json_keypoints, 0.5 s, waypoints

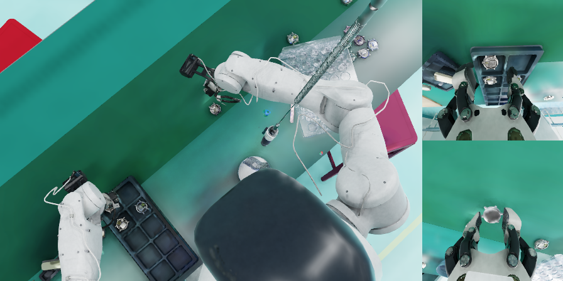R 504 -260 36, 33 12 -94, 34 -94 0, 46. L 413 251 45, 0 -1 -100, -2 -100 1, 65. Camera 184 14 1335, 13 -11 -98, -66 -75 0
{"right": {"points": [464.4, -274.6, 148.8, 492.4, -229.3, 36.3, 514.9, -291.2, 36.3]}, "left": {"points": [412.9, 251.9, 164.9, 412.4, 208.9, 45.2, 414.3, 293.5, 44.7]}}

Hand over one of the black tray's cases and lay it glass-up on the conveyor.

{"right": {"points": [464.4, -274.5, 144.0, 500.0, -250.6, 31.5, 507.0, -269.9, 31.4]}, "left": {"points": [413.2, 252.9, 157.9, 412.9, 221.1, 38.0, 414.4, 283.4, 37.7]}}
